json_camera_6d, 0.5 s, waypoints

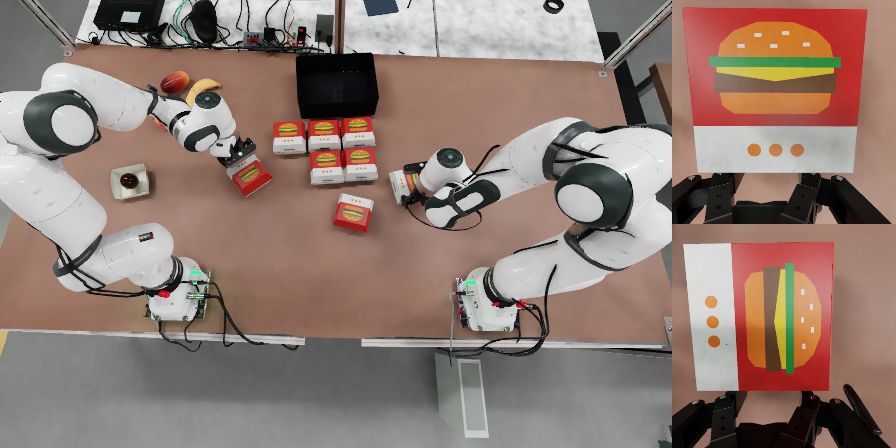R 292 -73 1187, -3 29 96, 98 -19 9, 60. L -366 -238 1237, -1 31 95, -78 59 -20, 59. Camera 1133, 1 -30 -95
{"right": {"position": [0.292, -0.073, 1.187], "rotation": [-0.206, -0.939, 0.275, 0.978, -0.189, 0.087], "gripper": 0.060}, "left": {"position": [-0.366, -0.238, 1.237], "rotation": [0.622, 0.746, -0.240, -0.783, 0.588, -0.203], "gripper": 0.059}}

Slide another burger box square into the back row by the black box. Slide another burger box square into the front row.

{"right": {"position": [0.258, -0.120, 1.203], "rotation": [0.118, -0.947, 0.300, 0.993, 0.115, -0.025], "gripper": 0.060}, "left": {"position": [-0.323, -0.173, 1.211], "rotation": [0.653, 0.723, -0.223, -0.757, 0.621, -0.205], "gripper": 0.059}}
